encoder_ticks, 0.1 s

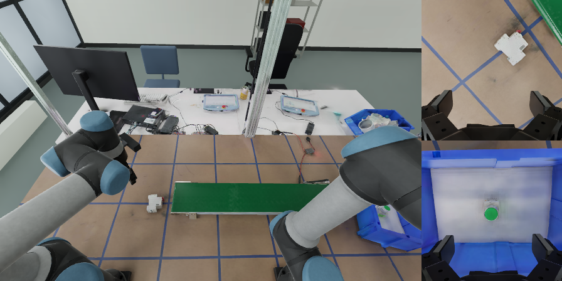R joints -254 -80 104 -114 -90 34, 270 -827 198, 0 0 -100, -95 32 0, 85. L joints -210 -112 123 -102 -90 11, 349 305 254, -1 0 -100, -65 -76 1, 85. Camera -68 -5 907, 68 -3 -73, -3 -100 2
-846,1137,3232,752,1022,2439,85,-337,778,3451,893,1023,2171,85

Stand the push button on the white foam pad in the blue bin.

done
